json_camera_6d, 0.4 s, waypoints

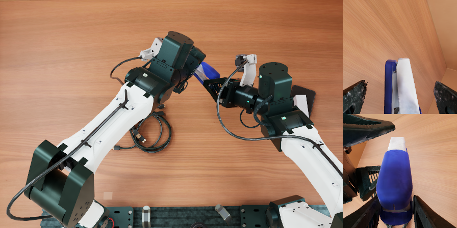R 106 -78 761, -70 -36 61, 67 -5 74, 34. L 51 -138 783, 39 -35 85, 49 -70 -52, 74. Camera 888, -2 -32 -95
{"right": {"position": [0.106, -0.078, 0.761], "rotation": [0.238, -0.932, -0.274, 0.669, -0.048, 0.742], "gripper": 0.034}, "left": {"position": [0.051, -0.138, 0.783], "rotation": [-0.776, -0.622, 0.105, 0.491, -0.701, -0.517], "gripper": 0.074}}

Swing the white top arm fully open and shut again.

{"right": {"position": [0.113, -0.070, 0.775], "rotation": [0.130, -0.919, -0.372, 0.682, -0.189, 0.707], "gripper": 0.000}, "left": {"position": [0.047, -0.111, 0.759], "rotation": [-0.776, -0.588, 0.228, 0.489, -0.789, -0.372], "gripper": 0.074}}
